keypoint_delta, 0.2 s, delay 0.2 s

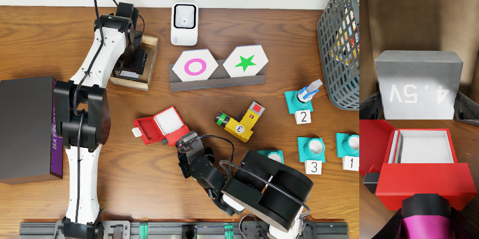R 28 886 227, -45 49 75, 86 -1 52, 37. L -142 842 459, -1 100 10, 99 3 -17, 62. Camera 900, 2 94 33, 100 -2 0

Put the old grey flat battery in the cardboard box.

R499500501531496519468497481 L501512498458498508538500495
